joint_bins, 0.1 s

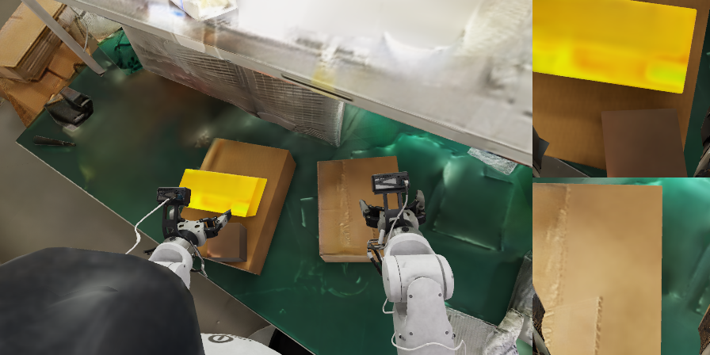R joints -90 -75 91 -127 -73 1 64, 456 -242 218, 81 13 -57, 14 -99 -3, 120. L joints 82 -57 -60 -139 87 46 -78, 394 192 253, 78 4 -62, 5 -100 -1, 120. Camera 157 -185 1008, 39 27 -88, 12 -96 -24

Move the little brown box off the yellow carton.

128 128 128 128 128 128 128 255 130 126 132 130 135 132 128 255
